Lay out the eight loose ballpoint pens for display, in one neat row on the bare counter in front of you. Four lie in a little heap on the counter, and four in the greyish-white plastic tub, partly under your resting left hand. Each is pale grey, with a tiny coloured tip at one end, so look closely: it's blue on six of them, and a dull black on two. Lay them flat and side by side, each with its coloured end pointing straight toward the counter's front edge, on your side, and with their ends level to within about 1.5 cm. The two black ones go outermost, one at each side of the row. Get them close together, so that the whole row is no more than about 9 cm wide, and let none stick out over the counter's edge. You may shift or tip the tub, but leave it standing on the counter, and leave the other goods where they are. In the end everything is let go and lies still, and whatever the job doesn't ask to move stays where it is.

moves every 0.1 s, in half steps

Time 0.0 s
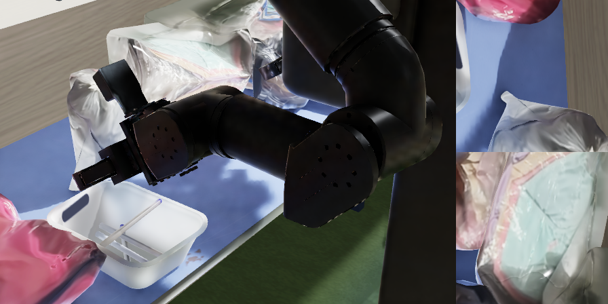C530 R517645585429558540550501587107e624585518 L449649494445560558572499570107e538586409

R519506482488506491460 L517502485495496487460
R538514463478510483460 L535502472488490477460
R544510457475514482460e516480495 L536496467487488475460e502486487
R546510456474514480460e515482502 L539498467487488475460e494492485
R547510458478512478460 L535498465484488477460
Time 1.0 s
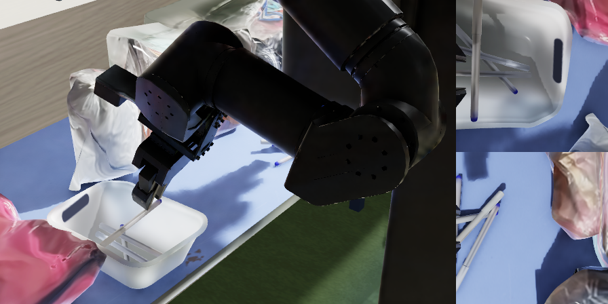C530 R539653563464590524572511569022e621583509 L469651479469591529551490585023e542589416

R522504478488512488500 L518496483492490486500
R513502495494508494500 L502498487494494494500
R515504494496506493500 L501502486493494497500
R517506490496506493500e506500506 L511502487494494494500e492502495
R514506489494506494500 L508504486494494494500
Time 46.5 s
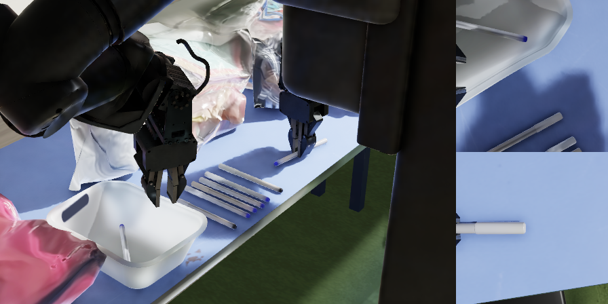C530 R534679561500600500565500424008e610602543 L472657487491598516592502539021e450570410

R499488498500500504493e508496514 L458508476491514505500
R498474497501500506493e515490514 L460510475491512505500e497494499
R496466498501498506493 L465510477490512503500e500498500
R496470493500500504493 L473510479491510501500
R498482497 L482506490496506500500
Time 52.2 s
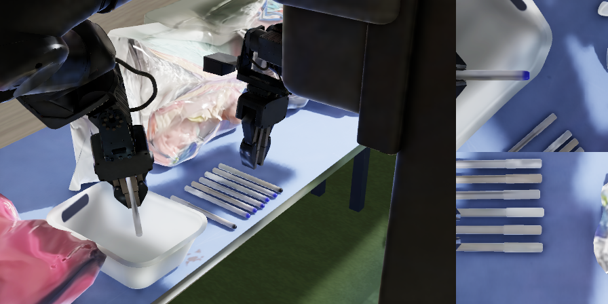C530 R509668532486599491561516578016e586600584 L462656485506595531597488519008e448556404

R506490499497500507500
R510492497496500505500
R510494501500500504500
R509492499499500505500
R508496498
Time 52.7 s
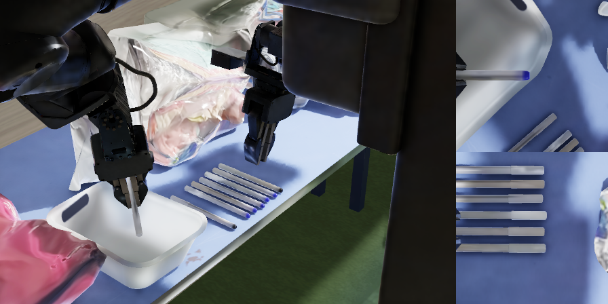C530 R511666532480597489560521577016e590597586 L462656485506595531597488519008e448556404

hold
hold
hold
R509500518501500502484 L498500501502542515493
R520502537501500502484 L501500502504578526493
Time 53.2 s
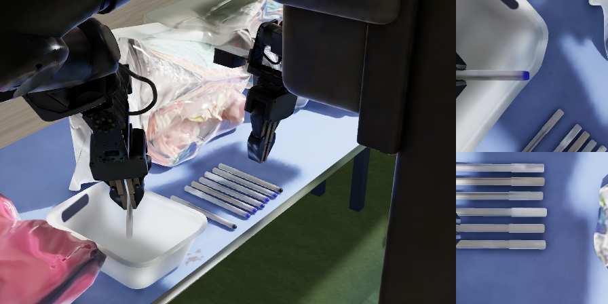C530 R512666533480597489560522577007e591597587 L461657485504595531600494506008e448556404

R517502529502500499493 L509496507502552515493
R520502533502500499500 L510498501503546512493
R512500521 L502500499503544512493
R522504536 L511500496501560518493
R514500520 L504500500505586527493
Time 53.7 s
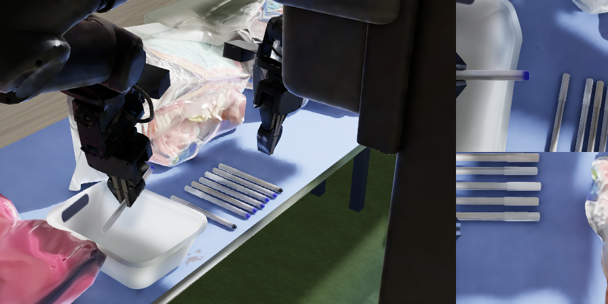C530 R516666541479597490560521577000e596591591 L460656486504595532586513451008e448556403

R508502514 L513502495504602530493
L512504488502612534493
L509506483500620539493
L505508481500622542493
L501512478499614540493
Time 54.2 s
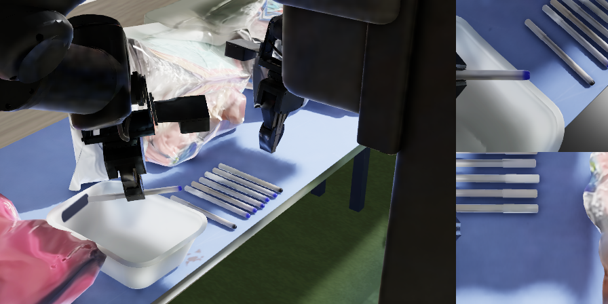C530 R517666542480597490560521577000e597590592 L463655487506595532504532405008e450553401

L512504509494568517493
L526492543491530501493
L531482563495520499493
L537494557494522501493
L547506558494524501493e500582547
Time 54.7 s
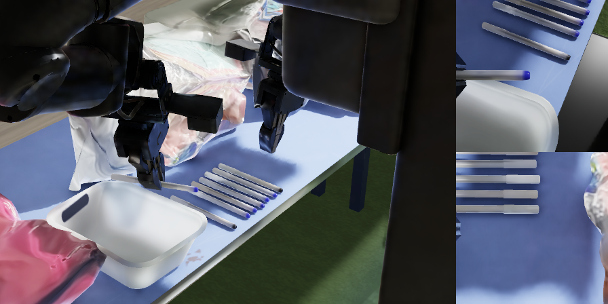C530 R517666542480597490560521577000e597590592 L470655496510597521471523407008e447564409

L545512552492522502493e504582549
L546526545492520502493
L547538540491522505493
L548542537490524506493
L546544538490524503493
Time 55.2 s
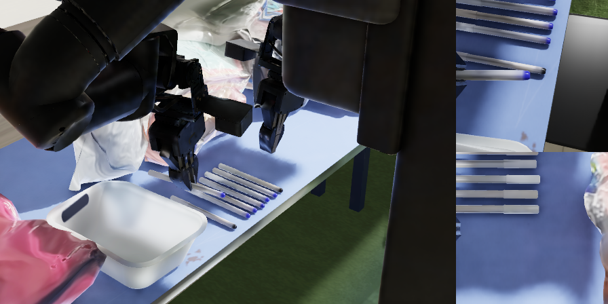C530 R517666542480597490560521577000e597590592 L482663506509599510451514414008e449582423

L541546541492522502493
L538548540490522503493
L523530523494512501493
L515534517496508500493
L511552514496510500493
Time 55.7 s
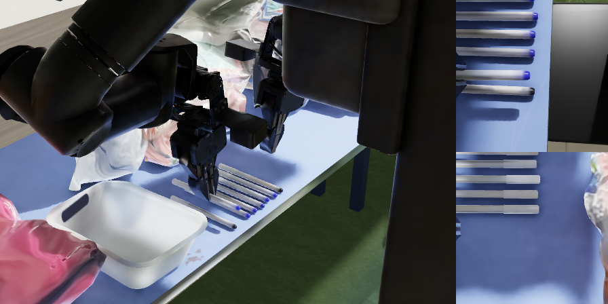C530 R517666542480597490560521577000e597590592 L489673513509600503439508421008e451592436

L510546513497506499493
L502532503e514516512
L501516502498500501514
L503506501498500501508
L500500500500500500505
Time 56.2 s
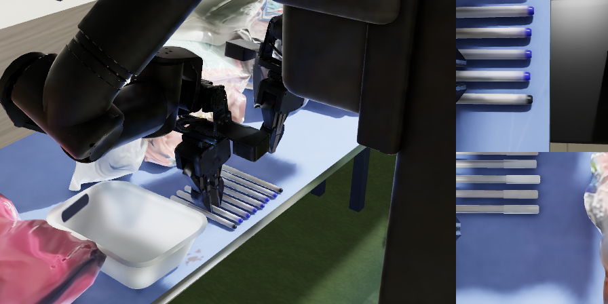C530 R517666542480597490560521577000e597590592 L490679514508600502438507422016e453595439

hold
L496476500504500500500
L496458500507500500500
L491456501508498502500
L494470501507498500500
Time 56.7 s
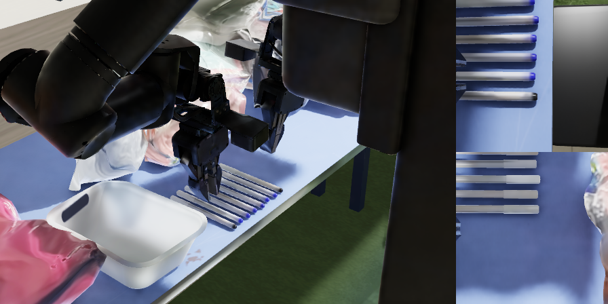C530 R517666542480597490560521577000e597590592 L489672514508599507438510422016e452592436

L493478500510500501500
L490480499513500502500
L492482498510498501500
L493484500508498502500
L493486500507500500500
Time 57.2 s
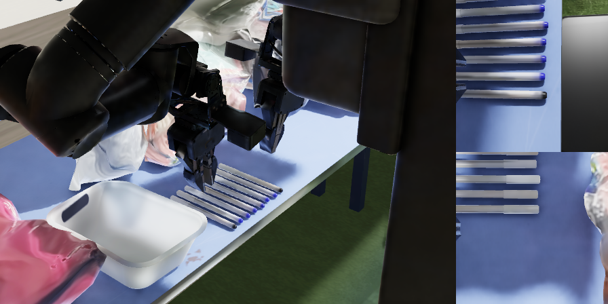C530 R517666542480597490560521577000e597590592 L487667514507599516438516423016e450589431

L495488499507500500500
L493488500507500500500
L495488499507500500500
L495492499505500501500
hold
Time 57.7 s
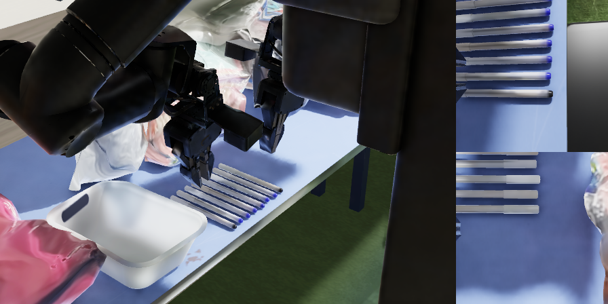C530 R517666542480597490560521577000e596590592 L486664514506598521438520424016e450586427

hold
hold
hold
R490518499500500493500 L493476481503498505540
R480538498501500486500 L487454463507498512540
R473538498499500487500 L489452458505498513540
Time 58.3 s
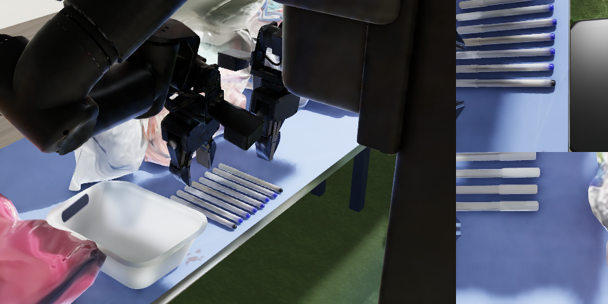C530 R515671542486598489561517577000e592594590 L484659509500597525438519424051e449582421

R480530498499500491500 L489460451503498510535
R487528501501500495500 L484466442504500507523
R490526499500500496500 L481468437502500508511
R493520500 L479474433501498506500
R496514500 L482482431502500503500
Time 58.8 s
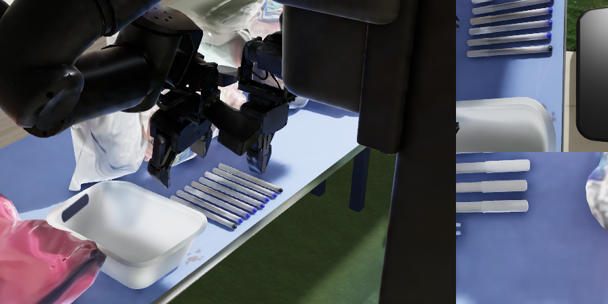C530 R512677541491599489562515577000e586597588 L479650495493596529437518424079e449567408

R499514498 L477486427500500504500
R490508487 L488492456
R481502476 L499498482
R474500471
R473500470
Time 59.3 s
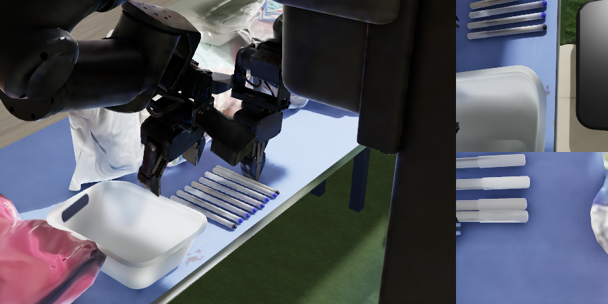C530 R509679536491599489562515577000e583600584 L477649488492595529437517424079e450558402

R473500470
R473500467
R473500470
R473500470
R473500470
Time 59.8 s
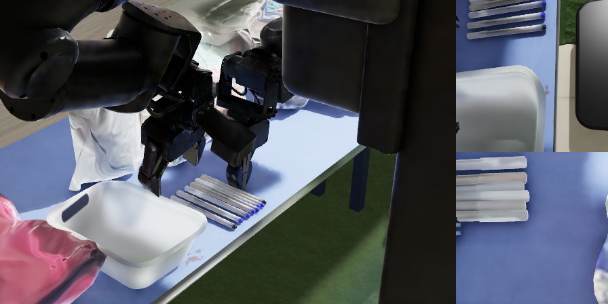C530 R502679528491599489562515577000e576604579 L477649488492595529437517424079e450558402

R474498469
R476498472
R479500477
R493488497499500503500
R508474514499500505500
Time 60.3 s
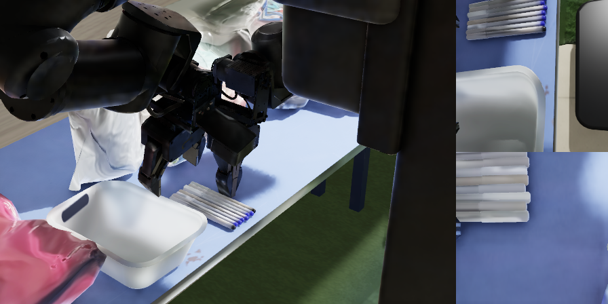C530 R498678523490599488562516577000e572606575 L477649488492595529437517424079e450558402

R514452515494500513500
R514440503492500519500e545478536
R513444502494502517500
R514456496497500514540
R515466494497500511540
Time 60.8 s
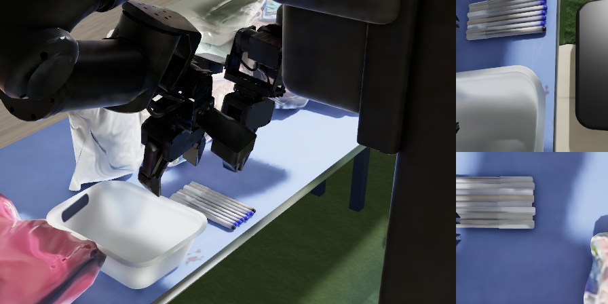C530 R501665524476596483559528576019e582602582 L477649488492595529437517424079e450558402

R514474492498500508540
R513480495499500505540
R509482495499500505539
R507486496499502505526
R505488497500502504510
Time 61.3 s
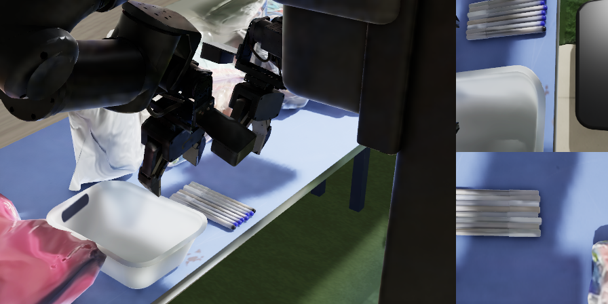C530 R503660522471594482557532575079e587600583 L477649488492595529437517424079e450558402

R506488499500500504500
R506488499
R508488498499500503500
R503492498
hold
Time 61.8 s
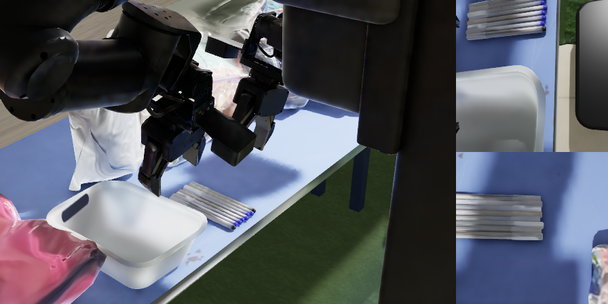C530 R504658522469593482557534575079e589599584 L477649488492595529437517424079e450558402

hold
hold
hold
hold
hold
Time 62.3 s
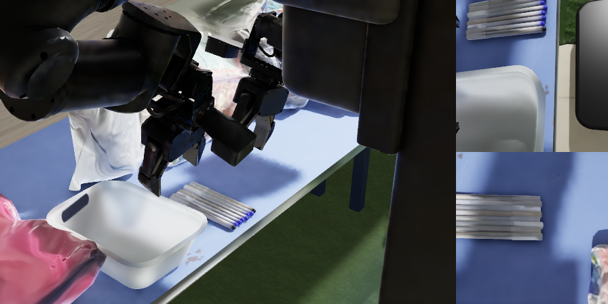C530 R504657522468593482557534575079e589599584 L477649488492595529437517424079e450558402

hold
hold
hold
hold
hold
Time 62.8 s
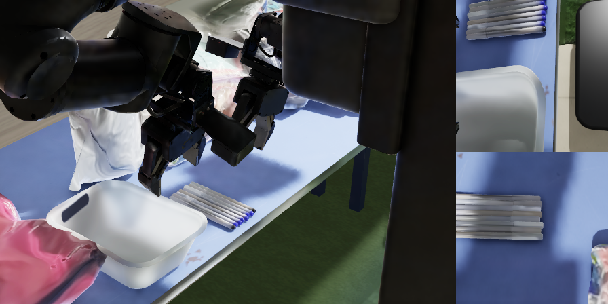C530 R504657522468593482557534575079e589599584 L477649488492595529437517424079e450558402

hold
hold
hold
hold
hold
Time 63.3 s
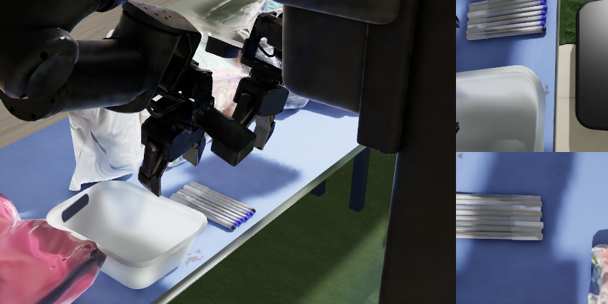C530 R504657522468593482557534575079e589599584 L477649488492595529437517424079e450558402

done
